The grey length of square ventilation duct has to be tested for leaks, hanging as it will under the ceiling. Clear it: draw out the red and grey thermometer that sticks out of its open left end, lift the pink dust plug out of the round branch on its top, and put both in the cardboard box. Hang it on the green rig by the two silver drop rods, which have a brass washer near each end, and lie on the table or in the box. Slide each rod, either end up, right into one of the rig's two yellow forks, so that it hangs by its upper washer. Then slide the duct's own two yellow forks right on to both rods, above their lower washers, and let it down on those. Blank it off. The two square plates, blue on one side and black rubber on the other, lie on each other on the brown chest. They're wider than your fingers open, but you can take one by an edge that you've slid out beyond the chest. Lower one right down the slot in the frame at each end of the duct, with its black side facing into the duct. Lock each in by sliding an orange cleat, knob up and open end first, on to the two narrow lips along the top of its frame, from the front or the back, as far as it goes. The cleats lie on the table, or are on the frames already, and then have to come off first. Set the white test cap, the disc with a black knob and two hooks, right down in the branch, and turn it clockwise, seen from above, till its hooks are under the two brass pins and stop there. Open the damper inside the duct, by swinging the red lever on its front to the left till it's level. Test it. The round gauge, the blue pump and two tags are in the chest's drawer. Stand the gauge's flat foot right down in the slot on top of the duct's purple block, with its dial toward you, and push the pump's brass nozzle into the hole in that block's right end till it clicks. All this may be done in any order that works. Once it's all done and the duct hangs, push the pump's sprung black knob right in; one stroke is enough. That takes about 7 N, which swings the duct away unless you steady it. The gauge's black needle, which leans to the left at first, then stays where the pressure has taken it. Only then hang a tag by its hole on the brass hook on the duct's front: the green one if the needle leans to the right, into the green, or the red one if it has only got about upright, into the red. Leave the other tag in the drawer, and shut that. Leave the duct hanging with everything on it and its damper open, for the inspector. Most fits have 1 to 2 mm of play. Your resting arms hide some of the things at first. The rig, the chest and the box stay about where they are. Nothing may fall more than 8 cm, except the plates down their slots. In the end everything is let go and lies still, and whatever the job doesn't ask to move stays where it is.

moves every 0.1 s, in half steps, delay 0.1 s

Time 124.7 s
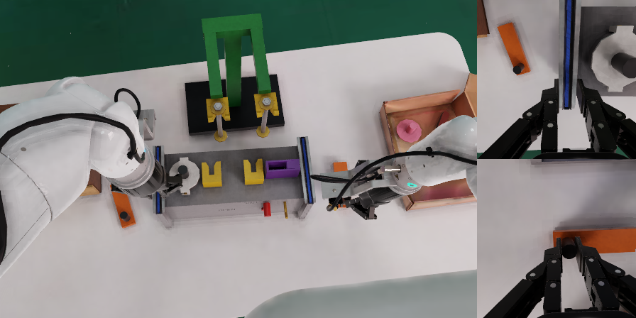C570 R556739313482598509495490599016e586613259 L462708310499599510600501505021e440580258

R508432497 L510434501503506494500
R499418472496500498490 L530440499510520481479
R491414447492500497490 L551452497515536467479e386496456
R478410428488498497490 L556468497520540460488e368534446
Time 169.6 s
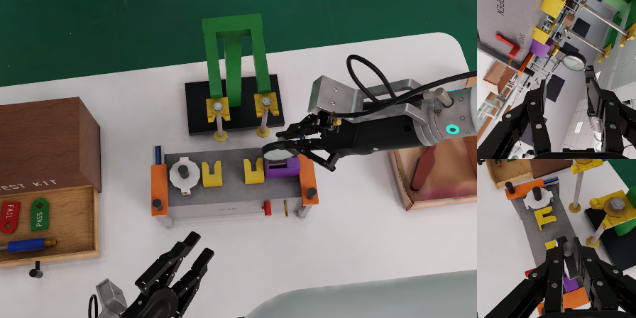C570 R516676321430569517523500597013e603593256 L486692284559509580465413536050e414646162

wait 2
R502504500
R502508498
R502512498
R502514498
R502514498
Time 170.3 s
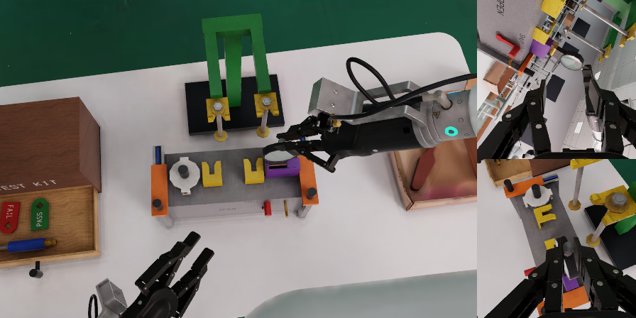C570 R516678321430569517523500597013e603594256 L486692284559509580465413536050e414646162

R502514500
R500512502
R498512502
R500510500
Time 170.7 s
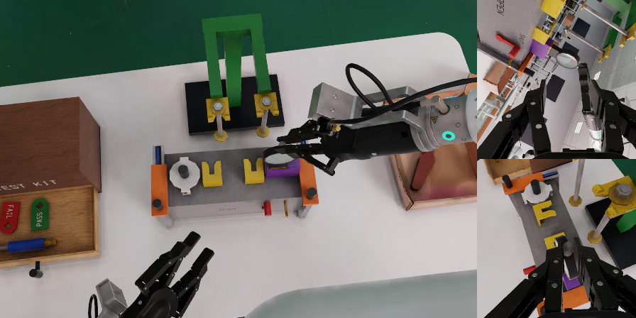C570 R516681321430569517524500597013e603595256 L486692284559509580465413536050e414646162

R500510500500502500490
R500512500
R502512498
R500512498
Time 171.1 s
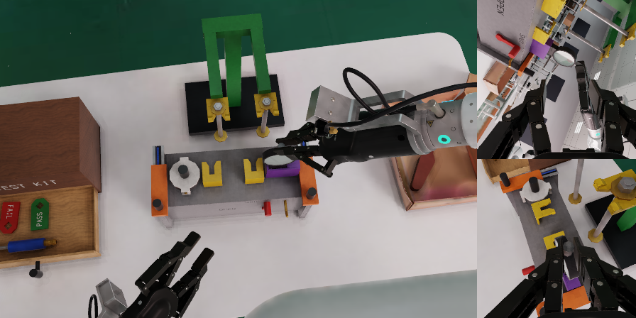C570 R516683321430569518525500597013e603596255 L486692284559509580465413536050e414646162

R500512500
R500506500
hold
hold
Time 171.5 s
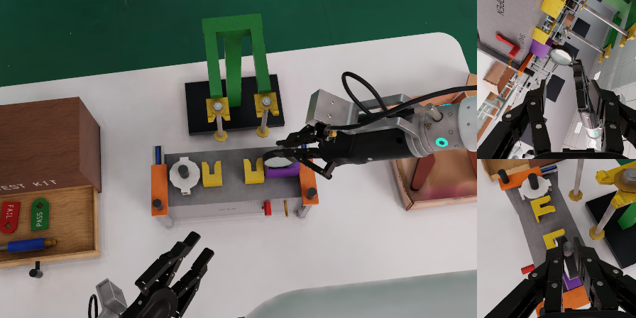C570 R516685321430569518525500597013e602597255 L486692284559509580465413536050e414646162

hold
R500500500500502500518
R500500500500502500518
R502500500500500500515
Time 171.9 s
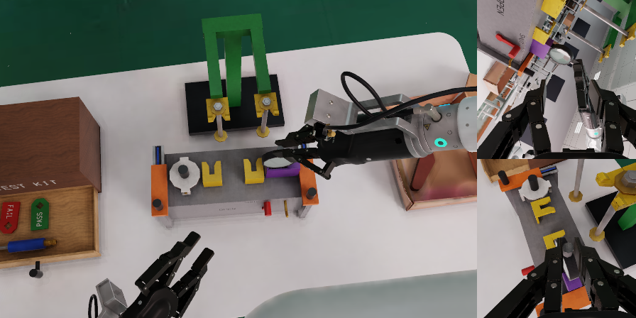C570 R516684321430569518525500597026e603597255 L486692284559509580465413536050e414646162

R504502500500500500505
hold
R496500498
hold
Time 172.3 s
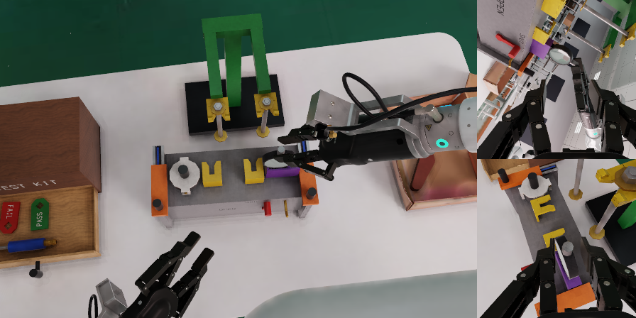C570 R516685321430569518525500597030e603597255 L486692284559509580465413536050e414646162

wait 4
R506492499 L492502501501502506500
R512486497 L486504503503504512500
R527474492 L465510507510508525484
R539466491500502500500 L451514508515514537484
